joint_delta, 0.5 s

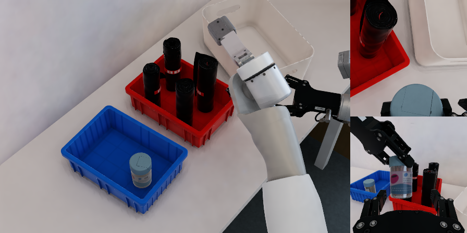R joints -1 12 -25 -105 10 11 -1, 510 -31 185, 90 44 -5, 44 -90 0, 72. L joints -51 18 34 -85 -104 65 50, 563 14 220, 44 -51 -74, -39 -85 35, 49. Camera 161 683 1048, 42 -47 -78, -74 -67 0

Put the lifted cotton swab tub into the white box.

R501499500501499500499500 L466527574474416444519456
